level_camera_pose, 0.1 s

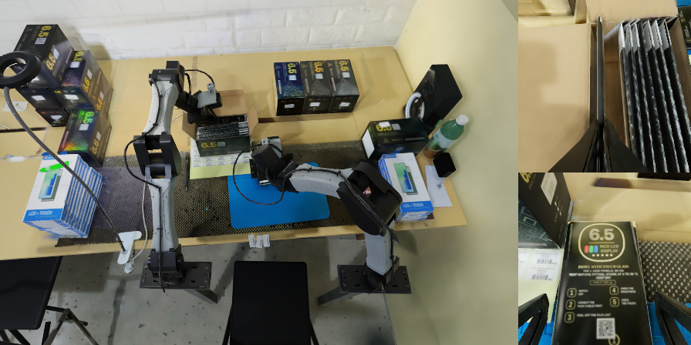R 36 898 516, -11 70 70, 99 0 16, 98. L -161 833 657, 61 79 11, 11 5 -99, 7. Camera 948, 0 89 47, 100 0 0
R509725379489570570599500516098 L460708414561579511511505401007

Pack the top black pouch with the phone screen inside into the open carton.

R509725380488570570599501517098 L460709413562578509511503401000
